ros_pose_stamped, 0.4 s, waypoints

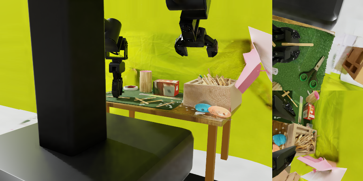R 268 -229 218, 80 12 -58, 14 -99 -1, 82. L 252 165 17, 0 1 -100, 97 26 0, 9. Camera -768 -576 310, 83 52 -21, 53 -85 0
right_pose: {position: {x: 0.2680, y: -0.2285, z: 0.2176}, orientation: {x: -0.888, y: -0.059, z: -0.455, w: 0.036}}
right_gripper: {position: 0.0824}
left_pose: {position: {x: 0.2517, y: 0.1647, z: 0.0167}, orientation: {x: -0.608, y: -0.794, z: -0.003, w: 0.001}}
left_gripper: {position: 0.0088}

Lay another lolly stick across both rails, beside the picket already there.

left_pose: {position: {x: 0.2577, y: 0.1319, z: 0.0506}, orientation: {x: -0.675, y: -0.737, z: -0.004, w: 0.000}}
left_gripper: {position: 0.0000}
